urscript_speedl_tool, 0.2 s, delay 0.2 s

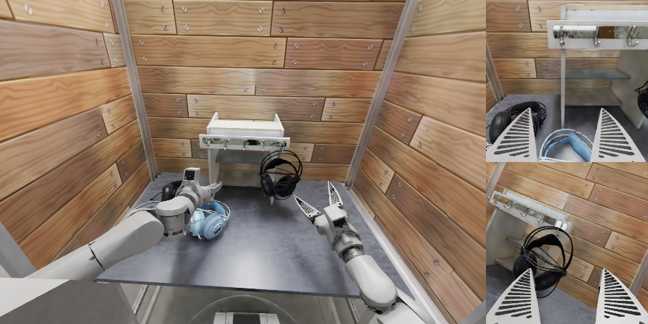R 265 434 578, -14 -8 99, 90 -42 9, 119. L -144 465 664, 6 34 94, 100 0 -6, 119. Base. Camera 685, 1 48 88, 100 -2 0

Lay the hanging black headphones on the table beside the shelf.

speedl(in_tool([0.000, 0.000, 0.000, 0.00, 0.00, 0.00]), a=5) # right
rq_move(3) # right
speedl(in_tool([0.000, 0.000, 0.000, 0.00, 0.00, 0.00]), a=5) # left
rq_move(3) # left
set_base([0.051, -0.003, 0.00])
